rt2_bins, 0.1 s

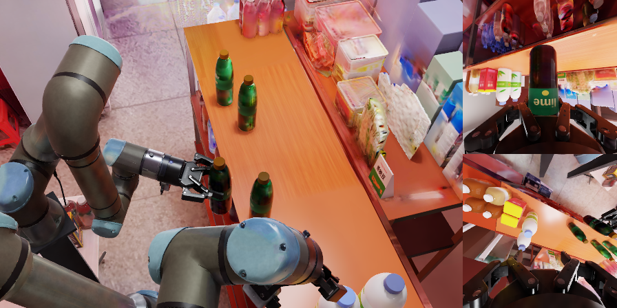R 381 -365 805, 49 2 -87, 0 100 2, 88. L 447 -3 547, 63 -74 -22, 76 65 0, 62. Camera 79 -512 1539, 37 47 -80, 79 -62 0

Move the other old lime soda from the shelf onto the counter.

0 128 128 128 128 128 128 0 131 129 127 128 128 129 190
